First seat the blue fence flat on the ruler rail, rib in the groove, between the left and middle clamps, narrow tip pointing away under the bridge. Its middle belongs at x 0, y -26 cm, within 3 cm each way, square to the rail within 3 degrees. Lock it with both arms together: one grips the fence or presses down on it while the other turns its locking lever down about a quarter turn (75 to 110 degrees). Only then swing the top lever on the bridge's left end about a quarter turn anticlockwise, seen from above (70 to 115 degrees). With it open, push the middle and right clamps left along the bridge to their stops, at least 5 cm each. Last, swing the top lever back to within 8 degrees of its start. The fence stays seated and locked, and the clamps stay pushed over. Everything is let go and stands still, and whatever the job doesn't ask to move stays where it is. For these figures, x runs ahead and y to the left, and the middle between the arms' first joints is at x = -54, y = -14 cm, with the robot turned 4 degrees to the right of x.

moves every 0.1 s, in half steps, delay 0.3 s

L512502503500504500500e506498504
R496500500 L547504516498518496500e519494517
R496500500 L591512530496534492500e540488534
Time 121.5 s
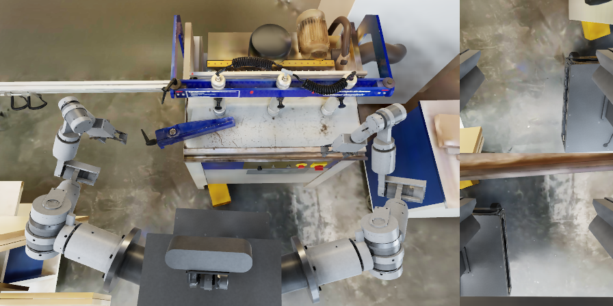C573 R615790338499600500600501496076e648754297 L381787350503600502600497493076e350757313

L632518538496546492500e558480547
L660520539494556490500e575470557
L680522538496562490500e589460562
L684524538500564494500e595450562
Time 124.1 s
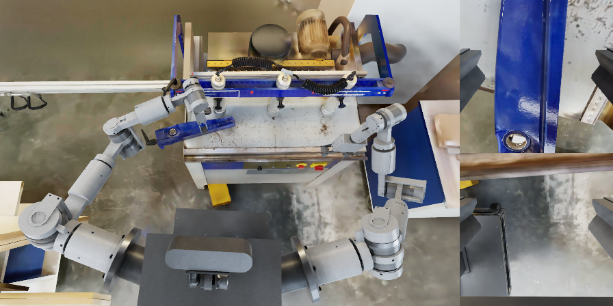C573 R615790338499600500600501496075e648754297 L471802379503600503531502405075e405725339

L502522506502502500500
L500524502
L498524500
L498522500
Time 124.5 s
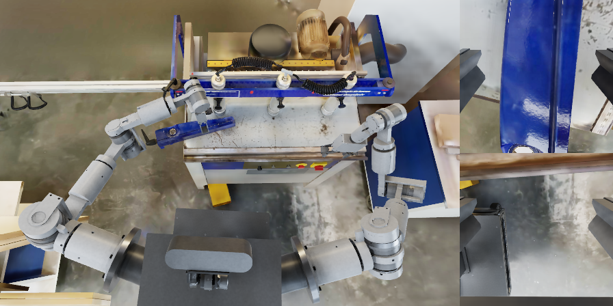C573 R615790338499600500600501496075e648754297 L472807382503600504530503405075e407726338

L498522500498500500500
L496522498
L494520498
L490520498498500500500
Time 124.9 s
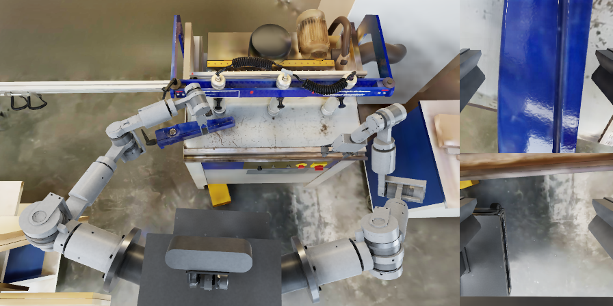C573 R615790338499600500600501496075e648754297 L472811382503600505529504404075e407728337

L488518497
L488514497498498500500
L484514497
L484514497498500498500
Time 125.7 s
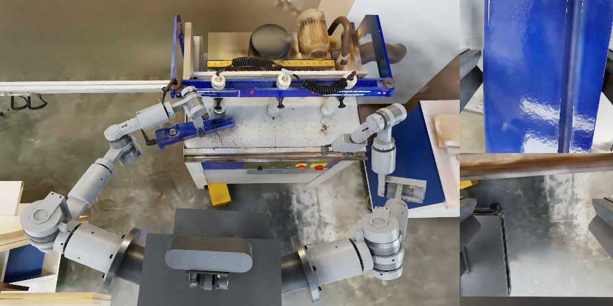C573 R615790338499600500600501496075e648754297 L467819380503600502529501404075e403732336

hold
L502500500498500500460
L500500500498500500460
L498498500500500500460
L500500500500500500460
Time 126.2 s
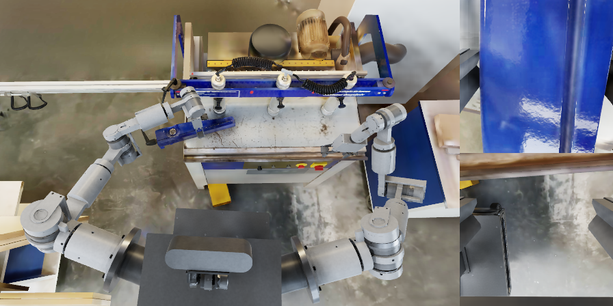C573 R615790338499600500600501496075e648754297 L466820380503600501529500404074e402732336

L502500500500500500460
L500490500
L500482500
L500480498
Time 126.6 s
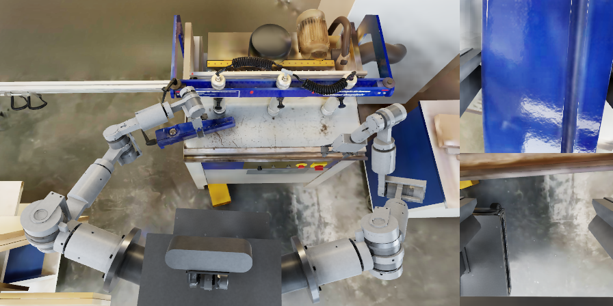C573 R615790338499600500600501496075e648754297 L467820380503600501529500404072e402732336

L500476502
L500478502
L502478502
L502476500
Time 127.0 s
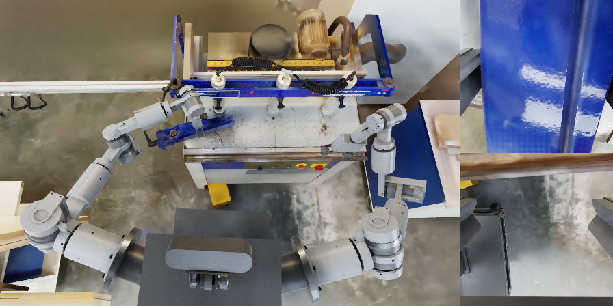C573 R615790338499600500600501496075e648754297 L466817380503600501529500404072e402731337

L500476500
L500478502
L500478502
L502486502
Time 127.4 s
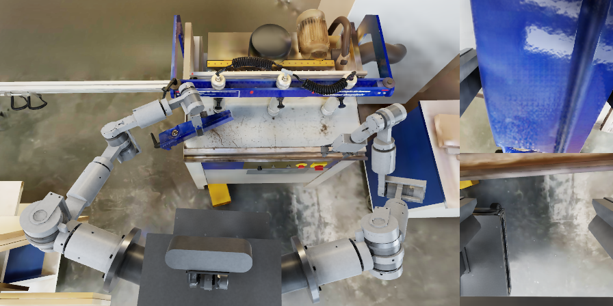C573 R615790338499600500600501496075e648754297 L466812380503600501529500404072e402729338

L502496502
hold
hold
hold
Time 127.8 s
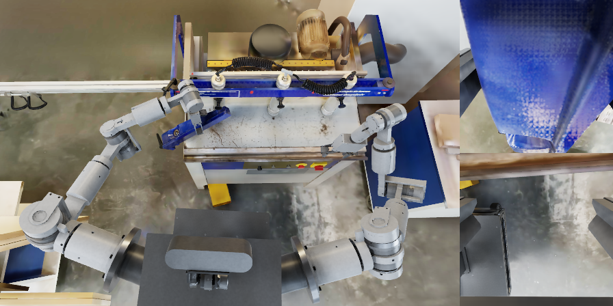C573 R615790338499600500600501496075e648754297 L466809380503600501529500404072e401728339

L504506498
L508514496
L504512498
L506512496
L506514494
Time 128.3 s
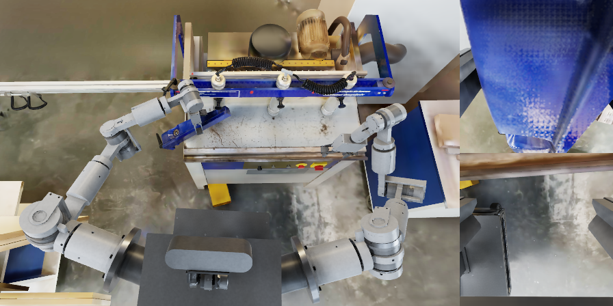C573 R615790338499600500600501496075e648754297 L466810380503600501529500404072e401728338

L506512496
L506512496
L506512496
L506512496
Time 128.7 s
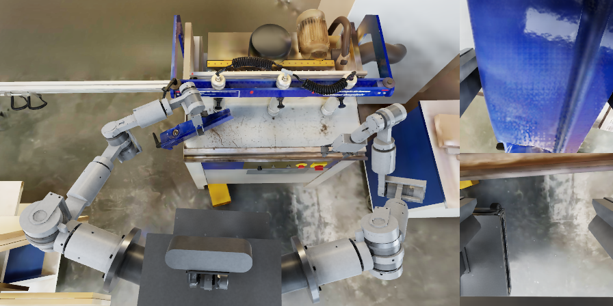C573 R615790338499600500600501496075e648754297 L467812380502600502529501404072e402729338

L506510496
L504508496
L502508496
L504508496
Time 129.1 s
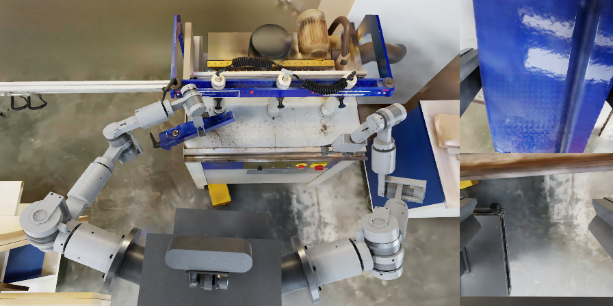C573 R615790338499600500600501496075e648754297 L468814379503600502529501404072e403730337

L504508498
L502508498
L502506498
L502504498
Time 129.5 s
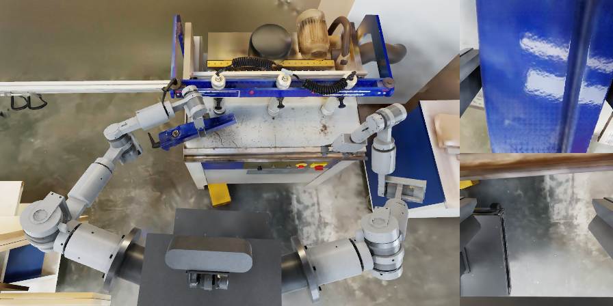C573 R615790338499600500600501496075e648754297 L469816379503600502529501404072e404731337

L500504498
L500506498
L502506498
L500506498
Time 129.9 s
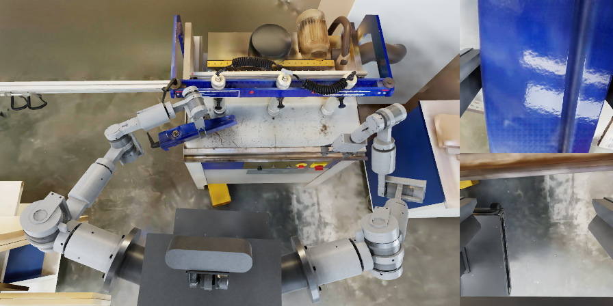C573 R615790338499600500600501496075e648754297 L469817379503600502529501404072e404731336

L500506498
L500506498
L500506500
L500506500
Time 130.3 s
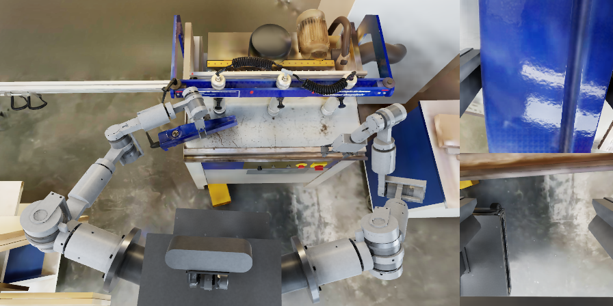C573 R615790338499600500600501496075e648754297 L469817379503600502529501404072e404732336

L500506498
L500506498
L500506498
hold
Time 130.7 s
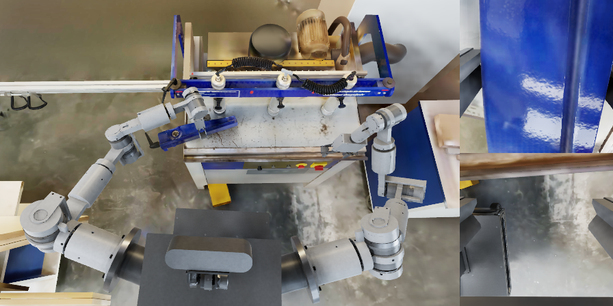C573 R615790338499600500600501496075e648754297 L470818379503600502529501404072e404732336

hold
L500500500498500500514
hold
hold
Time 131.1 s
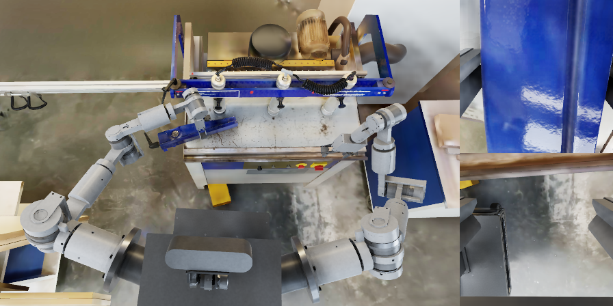C573 R615790338499600500600501496075e648754297 L470819378503600502529501404072e404732336

hold
hold
hold
hold
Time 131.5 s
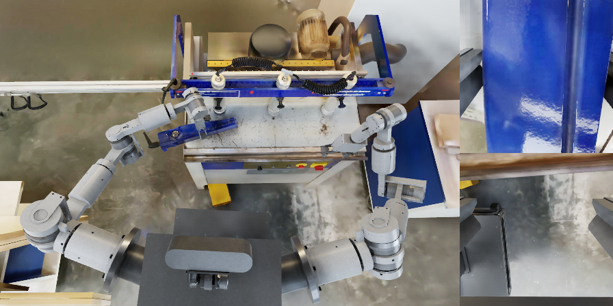C573 R615790338499600500600501496075e648754297 L470819378503600501529500404072e405732336

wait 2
L494502496
L486502495
L484502497500498500500
L484504497
L484504497500498500500
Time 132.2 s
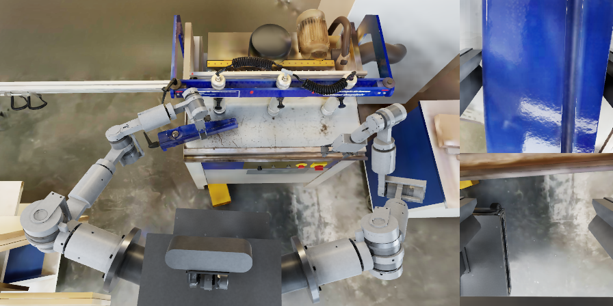C573 R615790338499600500600501496075e648754297 L470819378504600501528500404073e404732336

L482504497
L488502497
L490502496500498502500
L488502499
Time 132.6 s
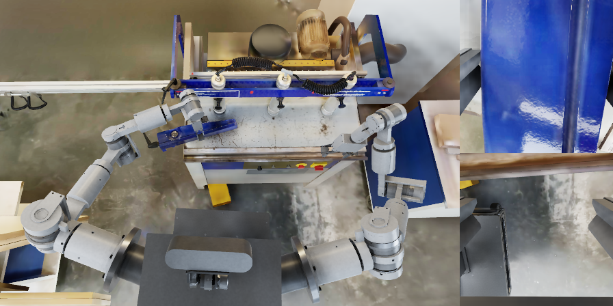C573 R615790338499600500600501496075e648754297 L467820377504600501529500404074e401734336

L490502498
L494502498
hold
hold
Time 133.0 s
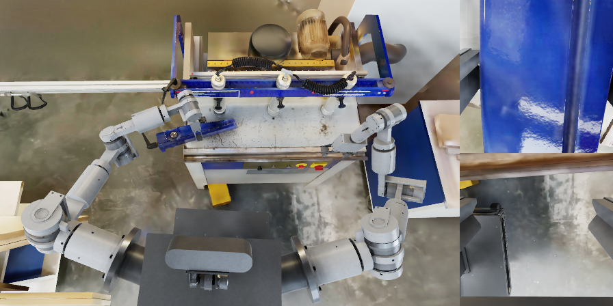C573 R615790338499600500600501496075e648754297 L465820376503600501530500405074e398735336

hold
L498500500500498500460
L500500500500498500460
L500500500500500500460
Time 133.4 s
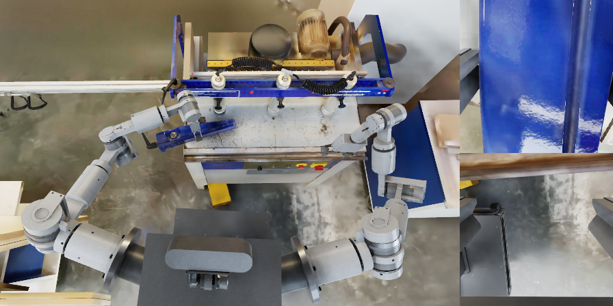C573 R615790338499600500600501496075e648754297 L464820376503600501530500405074e398735336

L500500500500500500460
L500500500500500500460
hold
hold
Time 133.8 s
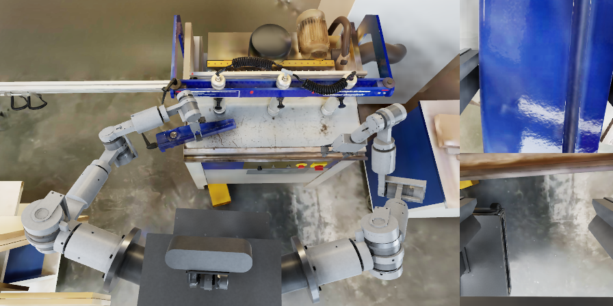C573 R615790338499600500600501496075e648754297 L464820376503600501531500405074e398735336

L500492500
L500486500
L500484500
L502484502
L500484502
L500482502
L502488502
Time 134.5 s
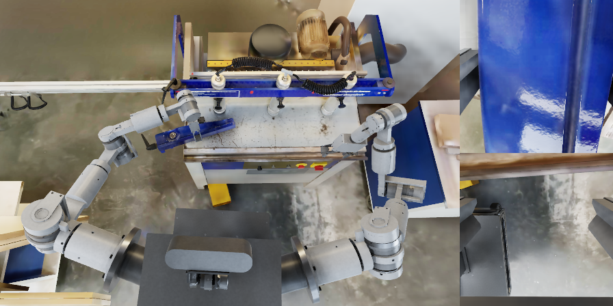C573 R615790338499600500600501496075e648754297 L463819375503600500531499405074e397734336

L502496502
hold
hold
L508496492500492500490
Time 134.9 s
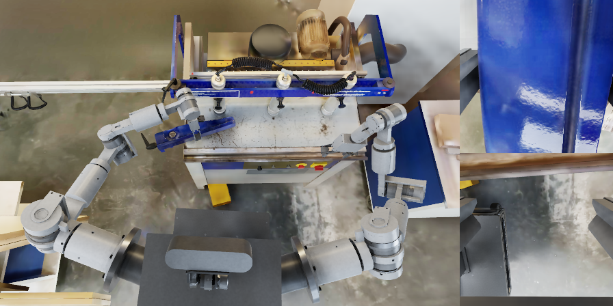C573 R615790338499600500600501496075e648754297 L463816376503600500531500405074e397733337

L513494483500486500490
L511494481500484500490
L513494481500484500490
L513496481500486500490
L513496479500486500490
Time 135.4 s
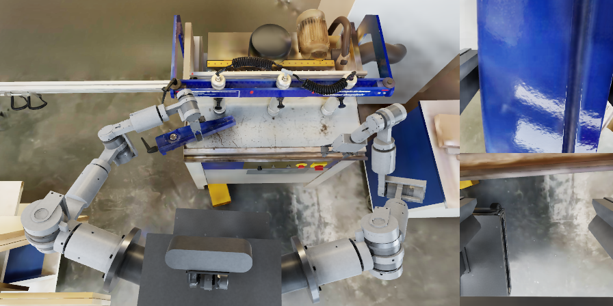C573 R615790338499600500600501496075e648754297 L464815374502600501539500408074e398734336

L513496479500484500490
L513494479502484500490
L513494479502484500490
L515496479500484500490
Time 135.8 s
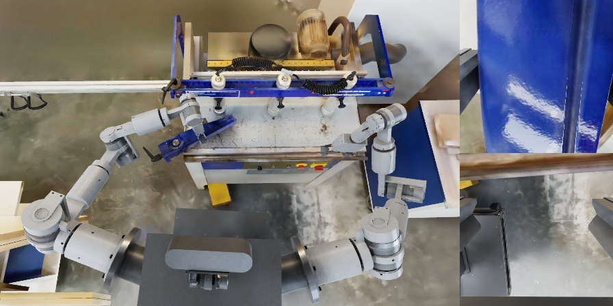C573 R615790338499600500600501496075e648754297 L467814369502600501550500413074e399735335

L515496481500484500490
L513496481500486498490
L515496481500484498490
L515496481500482500490
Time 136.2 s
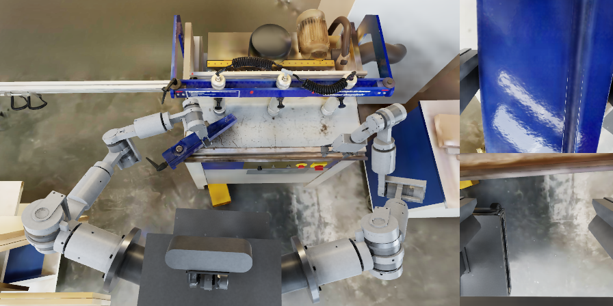C573 R615790338499600500600501496075e648754297 L470813365502600502561500421074e401737334

L517496483500484500490
L519498483500484500490
L521498485500482500490
L524498489500482500490
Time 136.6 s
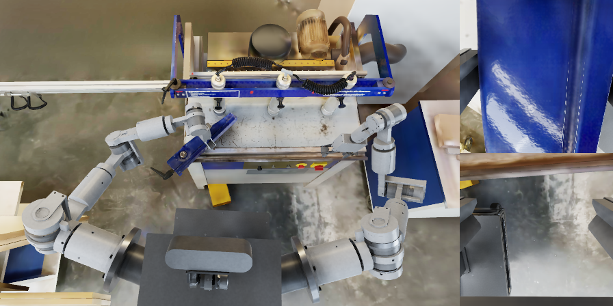C573 R615790338499600500600501496075e648754297 L473813361502600502571500429074e403738333

L524500491500482500490
L524500493500484500490
L524500495500484500490
L526500495500484500490
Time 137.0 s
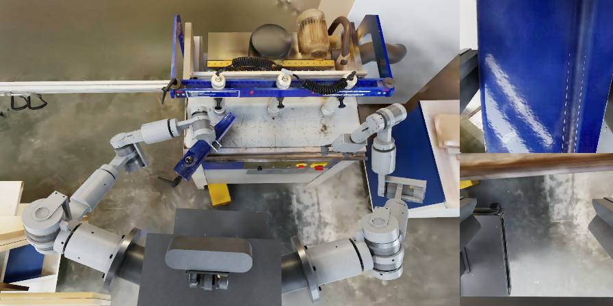C573 R615790338499600500600501496075e648754297 L478813358502600502580500440074e407739331

L526502495500484500490
L528500497500484500490
L526500497500484500490e520482501
L526500497500484498490e518482503
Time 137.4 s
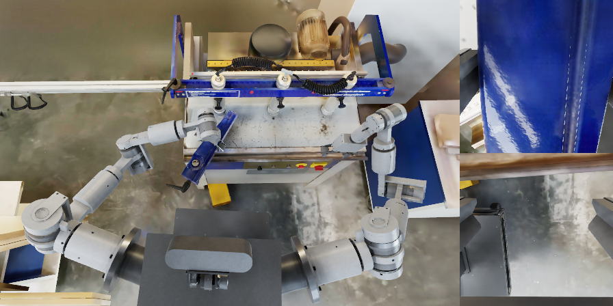C573 R615790338499600500600501496075e648754297 L483813357501600503587501451074e413738330

L526502499502484500490
L526502499502484500490
L526502497500484500490
L524502499500484500490
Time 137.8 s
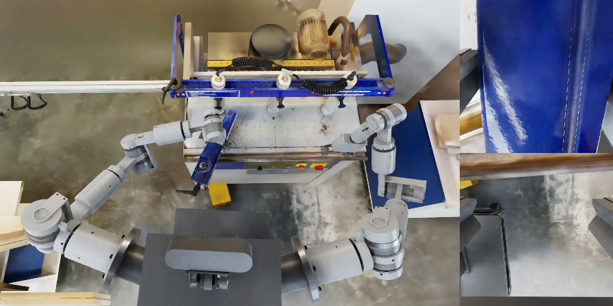C573 R615790338499600500600501496075e648754297 L488813356501600503593501463074e418736329

L526504499500486498490e518480501
L526506499500488500490e518476503
L520510499500492500490
L518514503500494500490
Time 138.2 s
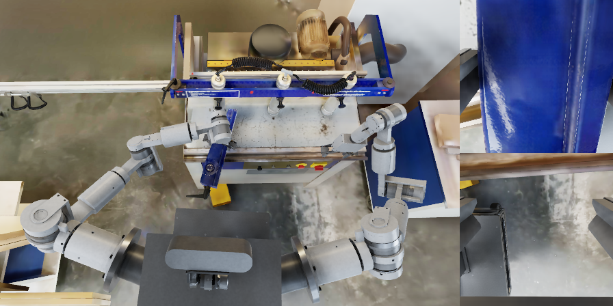C573 R615790338499600500600501496075e648754297 L493814356500600503597501475074e423734327

L514518503
L510518502
L506516500e500492504
L502516500e496490508
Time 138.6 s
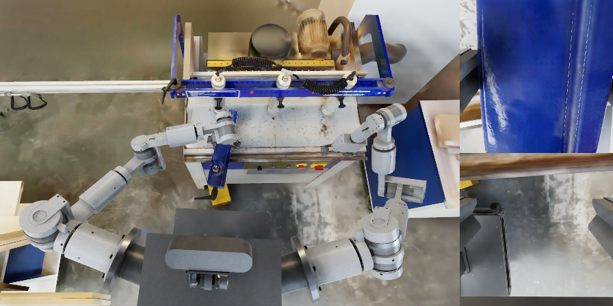C573 R615790338499600500600501496075e648754297 L497817356500600503598501482074e427732327

L500508502
hold
L502500502500500498514
hold
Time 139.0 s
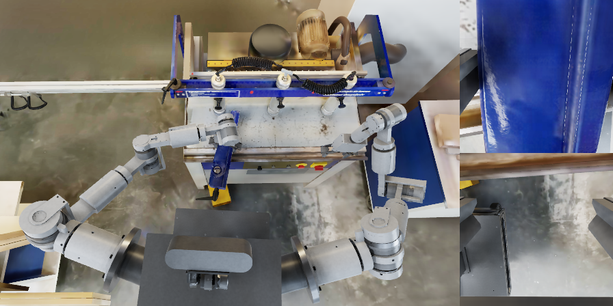C573 R615790338499600500600501496075e648754297 L499820356500600503598501481074e429730326

hold
hold
hold
L502498508
